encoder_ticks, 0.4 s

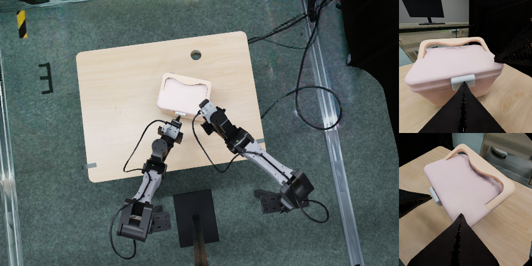R joints 37 105 81 -16 2 2, 420 -1 164, 63 42 -65, 56 -83 1, 0. L joints -23 95 39 41 10 3, 413 99 143, 80 -54 -26, -56 -83 0, 0. Camera 187 86 1456, 12 -5 -99, -16 -99 3
2469,3239,2964,1867,2074,2067,0,1786,3130,2495,2509,2163,2086,0

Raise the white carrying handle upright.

2405,3165,2859,1996,2015,2028,0,1831,3039,2648,2150,2225,2130,0
